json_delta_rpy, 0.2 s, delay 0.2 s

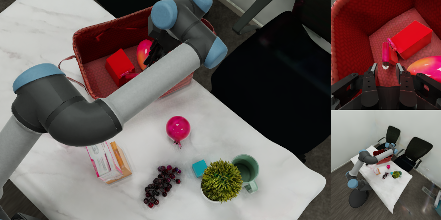R 673 22 117, -60 20 -77, 71 58 -40, 34. Camera 240 -377 1399, 25 20 -95, 61 -79 0

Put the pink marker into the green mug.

{"arm": {"position": {"x": 0.3, "y": 0.0, "z": 0.0}, "grip": 0.40}}
